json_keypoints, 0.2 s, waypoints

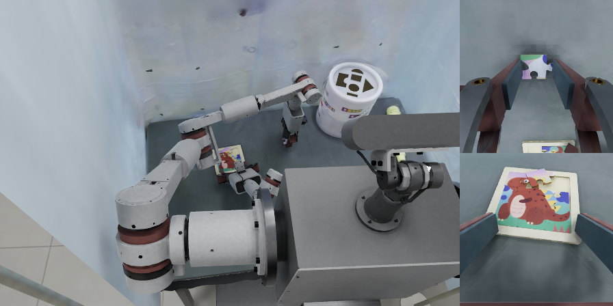R 419 200 11, 70 22 -68, 29 -96 0, 78. L 515 -2 33, 0 -2 -100, -99 -16 0, 35. Camera -206 237 1112, 53 -2 -85, -4 -100 0
{"right": {"points": [334.6, 173.8, 92.2, 404.6, 246.8, 11.1, 433.4, 153.0, 11.0]}, "left": {"points": [515.3, 0.3, 153.3, 487.9, -6.4, 33.4, 542.5, 2.4, 33.2]}}

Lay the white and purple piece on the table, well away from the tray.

{"right": {"points": [336.2, 173.3, 90.8, 404.3, 244.1, 6.2, 431.7, 149.9, 6.4]}, "left": {"points": [518.8, -2.0, 147.7, 494.9, -7.9, 27.8, 543.1, -0.5, 27.7]}}
